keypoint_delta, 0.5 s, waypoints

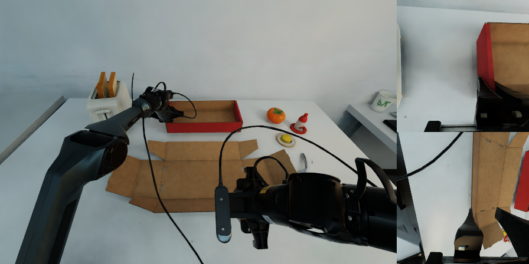R 107 389 173, -14 90 41, -2 -41 91, 50. L -122 469 581, 2 85 53, 100 -3 1, 8. Camera 512, 1 68 73, 100 -2 0

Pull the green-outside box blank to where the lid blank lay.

R498491500492497505494495504 L501514501515502497472500496
